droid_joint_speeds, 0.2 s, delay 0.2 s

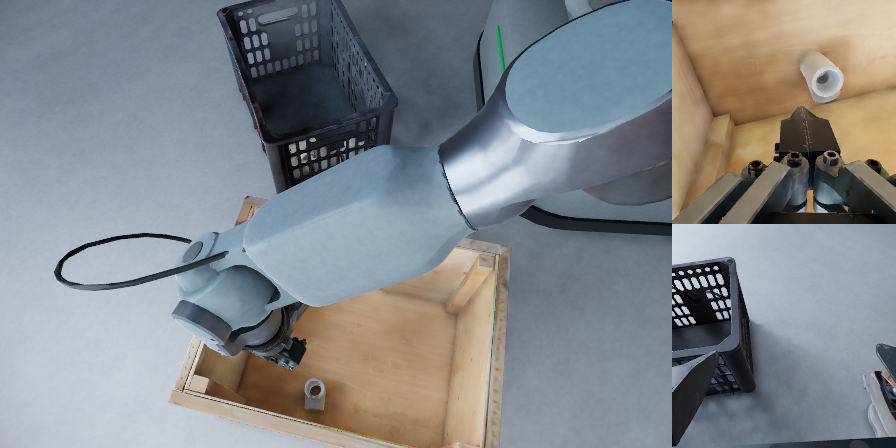R joints -126 64 69 135 33 -24 -23, 302 -332 398, 79 21 -57, 27 -96 2, 101. L joints 9 -29 56 -52 18 -23 59, 401 596 145, -10 10 -99, -93 34 13, 0. Camera 306 713 862, 5 -45 -89, -100 -6 -2

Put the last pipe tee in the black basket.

[0.00, 0.00, 0.00, 0.00, 0.00, 0.00, 0.00, 0.00, 0.06, -0.16, 0.07, 0.25, 0.13, -0.11, -0.13, 0.99]
